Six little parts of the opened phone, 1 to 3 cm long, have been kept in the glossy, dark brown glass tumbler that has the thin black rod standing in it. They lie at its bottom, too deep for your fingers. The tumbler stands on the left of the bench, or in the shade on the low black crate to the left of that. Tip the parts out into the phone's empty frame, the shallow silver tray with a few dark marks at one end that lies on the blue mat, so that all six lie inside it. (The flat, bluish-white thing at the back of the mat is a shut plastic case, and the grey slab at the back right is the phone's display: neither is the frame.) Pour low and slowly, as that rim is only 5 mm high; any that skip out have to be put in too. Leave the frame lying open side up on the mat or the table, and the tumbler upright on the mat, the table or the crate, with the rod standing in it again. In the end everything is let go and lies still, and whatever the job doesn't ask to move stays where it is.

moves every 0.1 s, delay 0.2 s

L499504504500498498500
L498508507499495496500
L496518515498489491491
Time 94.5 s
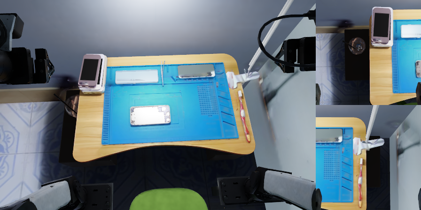C568 R585612328500588547600496507098 L428613316498589546600501503098

L495527523497485486491
L493532527497481483488
L492533529497478482492
L493531528498477482489
L494531527499477482493
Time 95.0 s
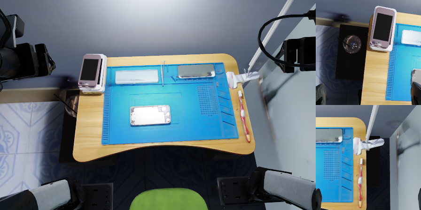C568 R585612328500588547600496507098 L427622322502591542598490517085

L494532524498477482489
L493533523498477481492
L493533521497476481489
L493535520497476481493
L495535517497476482489
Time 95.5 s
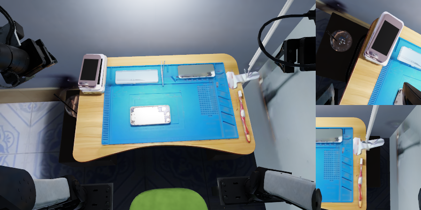C568 R585612328500588547600496507098 L425635331509592539586473543068

L495536516496477482492
L495536514496477482491
L494536513495477482494
L495537510495476482495
L496537508494476482500
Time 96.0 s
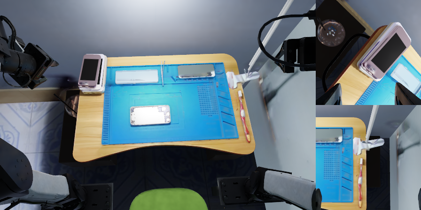C568 R585612328500588547600496507098 L423649337517591537564461567053

L497537506494476482500
L497537505494477482500
L497537503493477482500
L498537501493477482500
L499537499493476482500
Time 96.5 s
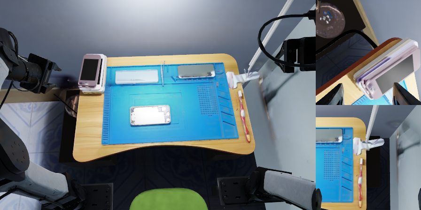C568 R585612328500588547600496507098 L422663340524590535535458584050

L501536497492476481500
L502536496492477481500
L502535496491477481500
L503535493491477481500
L503534492491477481500
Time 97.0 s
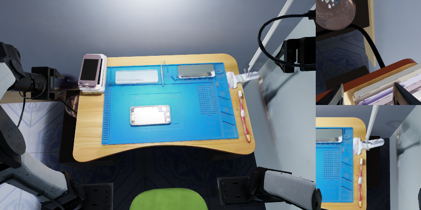C568 R585612328500588547600496507098 L422677340532588535502462593050

L504535489490477481500
L505535488490477481500
L506540489491480483500
L506543490492483485500
L505541493493486488500
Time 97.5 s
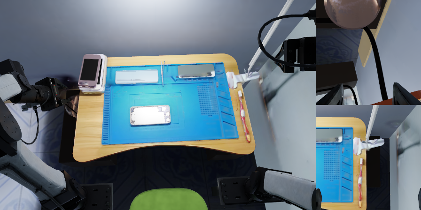C568 R585612328500588547600496507098 L422690338539585536471474592050

L504539495496490491500
L503534497498494494500
L503531498499496495500
L502527497498497496500
L503519496498497496500
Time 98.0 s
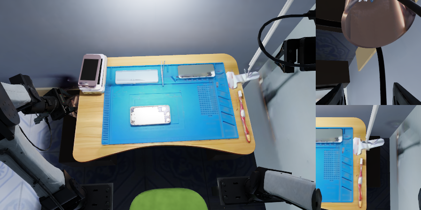C568 R585612328500588547600496507098 L423705337542583536458482589050

L503516495498498496500
L504515494498498496500
L505516492497498496500
L505515491496498495500
L505514491496499495500
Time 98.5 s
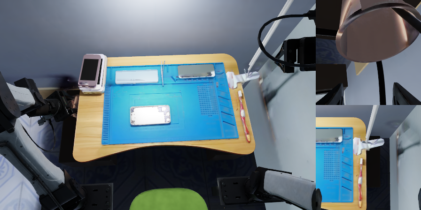C568 R585612328500588547600496507098 L423711338541583538457481588050

L505514491496499495500
L505514492497499496500
L504510494497499496500
L504507494497499496500
L504505494497499496500
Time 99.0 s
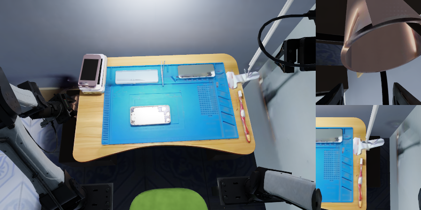C568 R585612328500588547600496507098 L423716337542583538456482588050

L504504494497499496500
L504504494497499496500
L505504493497499496500
L505504493496499496500
L505504493496499496500
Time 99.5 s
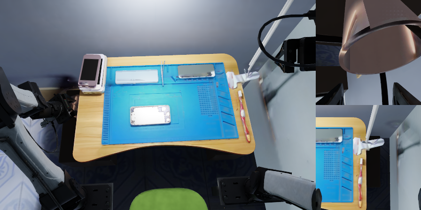C568 R585612328500588547600496507098 L423716338541583538456481588050

L505504492496499496500
L505505492496499496500
L505505492496499496500
L505505492496499495500
L505504492496499495500
L505504492496499496500
L505504492496499496500
L505504492496499496500
L505504492496499496500
L505504492496499496500
L505504492496499496500
L504504493497499496500
L503502495498499497500
L502501498
hold
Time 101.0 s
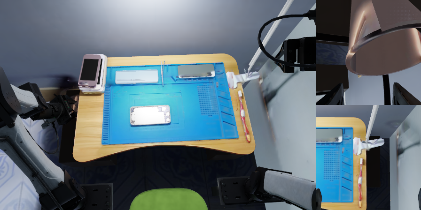C568 R585612328500588547600496507098 L423717336543582537455484588050

hold
L503506498
L505513497
L507521498
L509526500
L508525503501500501492
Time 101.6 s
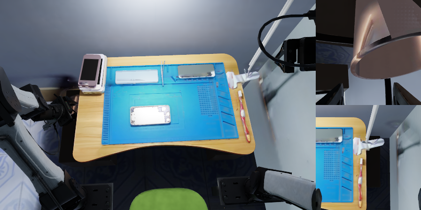C568 R585612328500588547600496507098 L424719335544582536454486588050

L507522507502501501492
L504516509502501502494
L500511510503500502500
L498504510504500503460
L498501509503500502460
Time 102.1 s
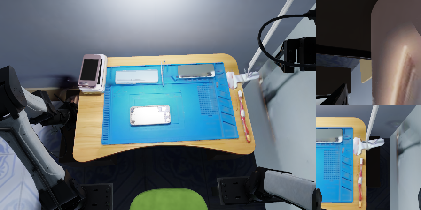C568 R585612328500588547600496507098 L427729334546582534454489588042

L500501505501501502480
L501501503501501501488
L501501503501501501488
L501501503501501501488
L501496503
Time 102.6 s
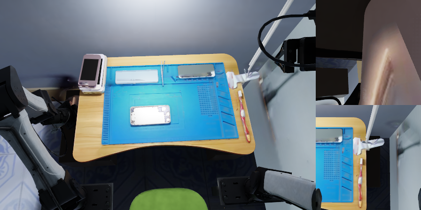C568 R585612328500588547600496507098 L427729336545582536453487587012

L500491503
L499477500501502501490
L498462498501503501490
L498462499501503502490
R494501500500499502500 L494453503505505503490
R489502501501498503500 L491449504507507504490
R484504501501497505500 L491444498507509504490
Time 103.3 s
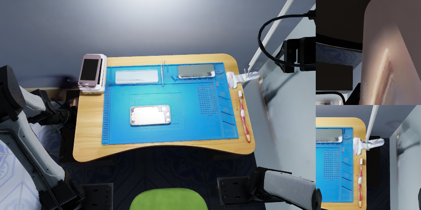C568 R585612328500588547600496507098 L428724332547583531453494588013

R485502501501497505500 L494454498507508503490
R476501502503495508500 L496454496506508503490
R467501503504493510500 L498454492505509502490
R457503503505491513500 L498447489505510501490
R466500503505493511500 L497454494506508502490
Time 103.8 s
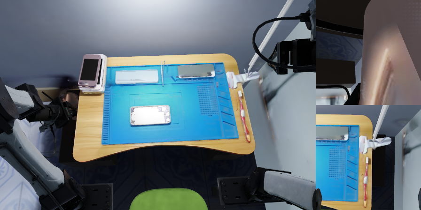C568 R580614329494589545599501511098 L426710330547583530458491590013

R466499504505494512493 L497452495505508502490
R463499505506493513493 L498451495505509502490
R455502504505491515500 L497444493504510502490
R465500504505493512500 L495451498505508503490
R465498505505494513500 L495450498504508504490
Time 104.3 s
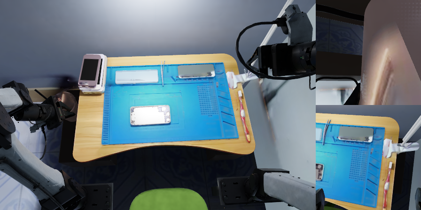C568 R566618329479587545597513521092 L426697324550583526464493593013

R463497506506493514500 L497449494502508503490
R455499505506491515500 L498444490501508503490
R465497504505493513500 L497452493502507503490
R464496505506493513493 L498450493501506504490
R462496506506493514493 L500449490499507504490
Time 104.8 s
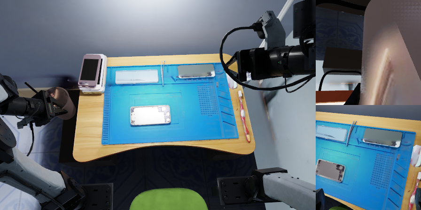C568 R553622330463582543592525531092 L424683321550584521470494595012

R454498504506491516500 L500443488498507504490
R464495504505493513500 L500451491500506504490
R464494506506493514500 L501450489499506504490
R461493507506492515500 L503449486498506503490
R454498505506490516500 L503443484496507503490
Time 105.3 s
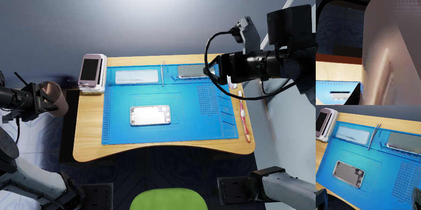C568 R540625330449576541585535540086 L423669319549586515474497597012

R464496504505492513500 L503450487499506504490
R463496506505492514494 L513452485498506504490
R459497508505492516494 L524455481497507503490
R453501506504490517500 L529453480495507503490
R449501506504489517500 L537460484497506503490
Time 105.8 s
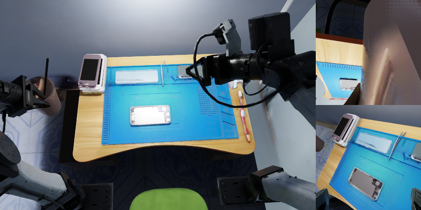C568 R527627331436566538575545549082 L423656316547588508478503597012

R449498508505489518500 L542469485498504504490
R449495508506489518500 L544478486498502503490
R450495507506489519493 L546486486497501502490
R449494506507488519493 L545490487497499502490
R450494505507488519500 L543493489498499502490
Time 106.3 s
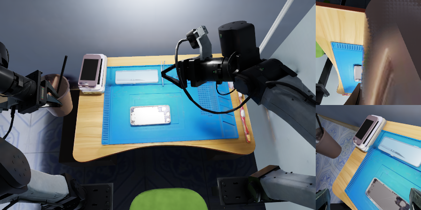C568 R510633332422554530560556557079 L437647312545589500487507599012

R451493505507488519500 L540493493500498503490
R454492504506489518500 L534492496502498503490
R460490503506490517500 L529492498503498502490
R466489501506492515500 L524492499504497502490
R476488501506494512500 L516492500504497501490
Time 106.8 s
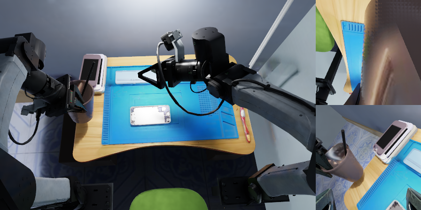C568 R492637334410539520542563565074 L454648308543590491489515598012

R480489500505494511494 L512492500505498501490
R483492500504495509494 L508491500505499501490
R483495499503495508500 L508491500505499500490
R484495498503495507500 L508490499505500500490
R485494498503495506500 L507491499505500500490
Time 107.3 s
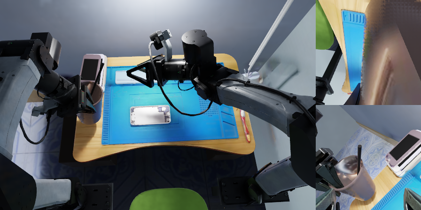C568 R484636335406528516532565569069 L460648308542590491487516598012

R486494499503496506500 L507491499505501500490
R486493499503496506500 L507490499506501500490
R487492500503496506500 L506490499506501500490
R490490500503497505500 L505490499506501500490
R492489500503497505500 L504490499506500500490
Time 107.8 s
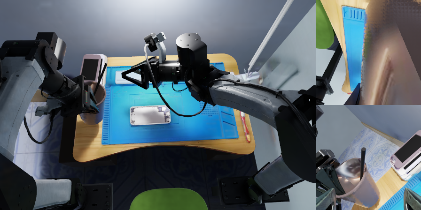C568 R480638334404525513527566570069 L462649308542590490487517598012

R493488500504497504500 L503490499505501500490
R493489500504497504500 L502490499505501500490
R494490500503498503500 L502490499506501500490
R494490501503498503500 L502490499506501500490
R494490501503498503500 L502490499506501500490
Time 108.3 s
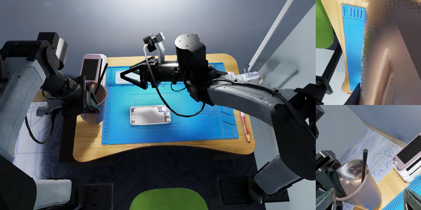C568 R480638334404523512525567570069 L462649308542590491487516598012

R494490500503498503500 L502490499506501500490
R494490500503498503500 L502490499506501500490
R494490500503498503500 L502492499505501500490
R494490501503498503500 L501495500
R494490501503498503500
R495491501503498503500
R496493500502499502500
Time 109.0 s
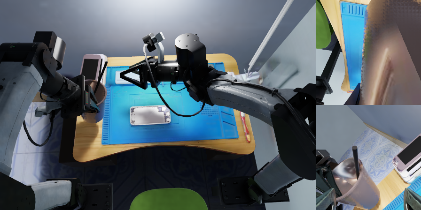C568 R479638334403523512525566571069 L463646307542591495487511599012

R496494500502499502500
R496494500
R496494501
R497495501
R497495501
R497495501
R497495501
R497495501
R497495501
R497496500
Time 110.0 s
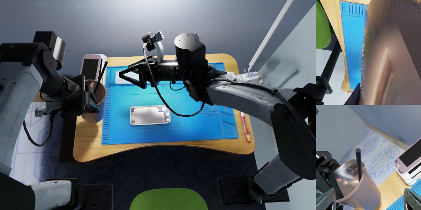C568 R479637334403522512524566572069 L463646307542591495487511599012

R498498499
hold
hold
hold
hold
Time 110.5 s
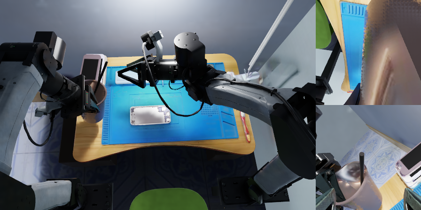C568 R478636335403520512523565573069 L463646307542591495487512598012

hold
R491502499498500500489
R483503498496501500489
R471505499495502501481
R465505501495504501486
R466504505497505501485
R470502508498506500491
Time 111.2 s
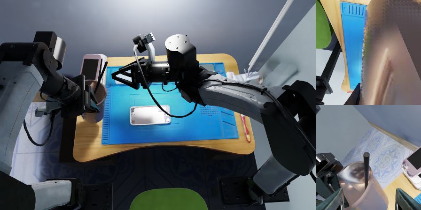C568 R471637332402521509520568570049 L463646307542591495487512598012

R479500510500506500492
R486499510500506500500
R494501509500505500464
R498501508500504500465
R500501507500503500486
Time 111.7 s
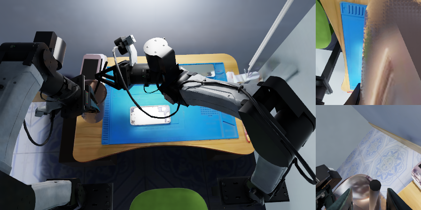C568 R460638332403520510521570569025 L463646307542591495487512598012

R500500506501503500495
R501499505501503500495
R501499505501503500495
R502490507
R502481509
R505467512
R508454515
R510446514
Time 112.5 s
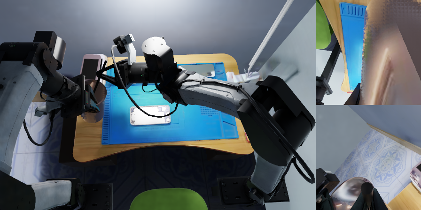C568 R460638334403521511523570568006 L463646308541591495487511599012

R511453510
R514454509
R515458509
R516454511
R515460509
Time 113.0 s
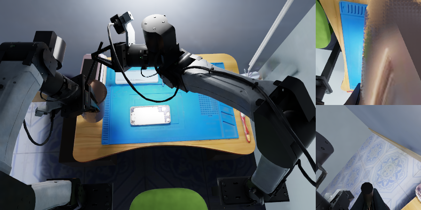C568 R460623339403519512522570568006 L463646308542591495487511599012

R518458506
R521458504500501497495
R523453506501501497495
R521459504
R531471493503502496495
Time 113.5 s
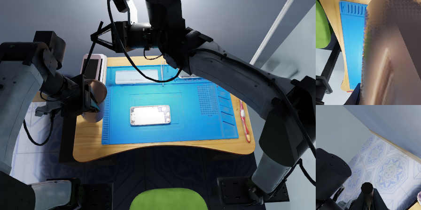C568 R462610344403520513523570567006 L463646308542591495487511599012

R540484483503503494495
R549487477504504493495
R540490478502503494495
R538494479504504493495
R540503482504505492495
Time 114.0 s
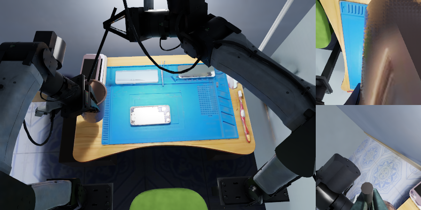C568 R473600342404523518529566569006 L463646308542591495487511599012

R548512482504508489495
R541508487504507491495
R541504486506508491495
R542507485507509490495
R549513483507510488495
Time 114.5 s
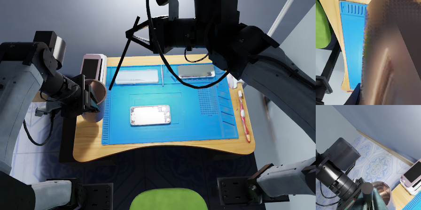C568 R486599335407529523536560571006 L463646308542591495487511599012

R541511487506509490495
R541511487507510489495 L501501501501502500490
R542515486507510487495 L503500502502504500490
R548519484507512485495 L504500503503505500490
R539515488506510488495 L504500502502505500490
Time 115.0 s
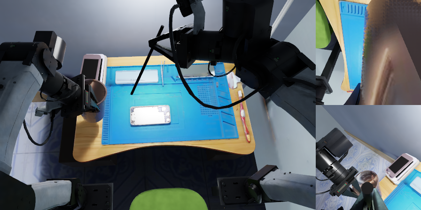C568 R499600329412534533547550573006 L463646308542591495488511599012

R540515487506510488495 L506500505504508499490
R542519487506511487495 L508499509506512499490
R549523485506513485495 L511499512509515498490
R538517488505510488495 L509498511508512498490
R538516488506510487495 L510497511509513498490
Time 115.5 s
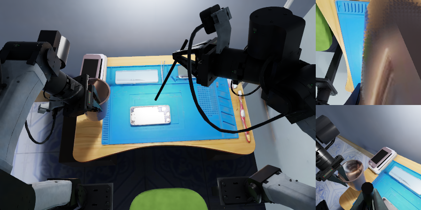C568 R513602323421540546560537571006 L465646308542591494496508600012

R541520488506511486495 L512497511509514498490
R548525484506512484495 L514497513510517498490
R552522481507513484495 L515497514511517497490
R552521481507513484495 L514497514511518497490
R552523482507513483495 L515496514512518497490
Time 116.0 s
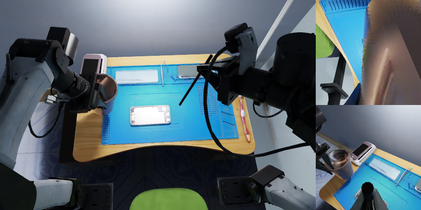C568 R526605317432544558571522567006 L468647310541591495513500599012

R538523488503510486495 L512495512510513497490
R537523488503510486495 L514495513512516496490
R538522487504510486495 L517495515513519496490
R532522490502509488495 L520494517516524496490
R522518493500506491495 L523494518517526495490
